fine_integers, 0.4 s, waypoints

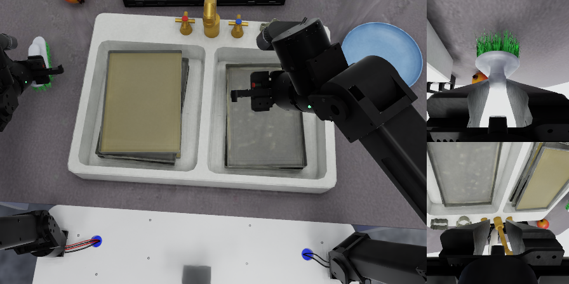R 272 -102 248, 42 33 -85, -25 94 24, 25. L 378 396 96, 74 13 -66, -17 99 0, 24. Camera -14 -32 816, 31 2 -95, 7 -100 1
27232,-10160,24770,-2614,26269,4052,2465,37794,39571,9608,-1990,22812,847,2359

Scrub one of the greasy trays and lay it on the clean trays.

29495,-2639,17367,-1087,28860,1049,2356,34019,37595,17295,370,23961,6,0
